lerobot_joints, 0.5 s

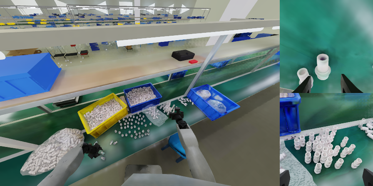R joints 8 -10 -1 91 -1 -20 -1, 600 -311 228, 89 -9 -44, -1 -99 17, 89. L joints -24 43 -7 -82 136 32 -53, 260 432 44, -2 -35 -94, 91 -38 13, 36. Torso joints -38. Base. Camera 157 61 980, 69 0 -72, 1 -100 1
{"right_j1.pos": 8.0, "right_j2.pos": -9.6, "right_j3.pos": -0.9, "right_j4.pos": 91.5, "right_j5.pos": -0.6, "right_j6.pos": -20.4, "right_j7.pos": -1.3, "right_grip.pos": 99, "left_j1.pos": -24.5, "left_j2.pos": 43.3, "left_j3.pos": -6.6, "left_j4.pos": -82.4, "left_j5.pos": 136.2, "left_j6.pos": 31.7, "left_j7.pos": -52.6, "left_grip.pos": 40, "t1.pos": -38.0, "forward.pos": 0.0, "left.pos": 0.0, "turn_left.pos": 0.0}

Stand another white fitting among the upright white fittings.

{"right_j1.pos": 8.0, "right_j2.pos": -9.6, "right_j3.pos": -0.9, "right_j4.pos": 91.5, "right_j5.pos": -0.6, "right_j6.pos": -20.4, "right_j7.pos": -1.3, "right_grip.pos": 99, "left_j1.pos": -23.1, "left_j2.pos": 42.6, "left_j3.pos": -7.5, "left_j4.pos": -79.6, "left_j5.pos": 134.8, "left_j6.pos": 33.1, "left_j7.pos": -51.4, "left_grip.pos": 41, "t1.pos": -38.0, "forward.pos": 0.0, "left.pos": 0.0, "turn_left.pos": 0.0}
